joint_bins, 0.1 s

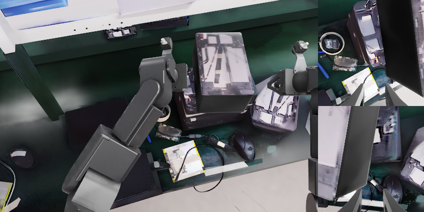R joints -45 10 8 -73 -36 1 89, 715 -166 331, 40 42 -81, 27 -90 -33, 23. L joints 48 -13 -32 82 42 36 -86, 692 112 329, 40 -31 -86, -2 -94 33, 23. Torso joints 19. Base. Camera 231 118 992, 50 5 -87, 10 -99 0

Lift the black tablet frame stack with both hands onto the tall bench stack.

done
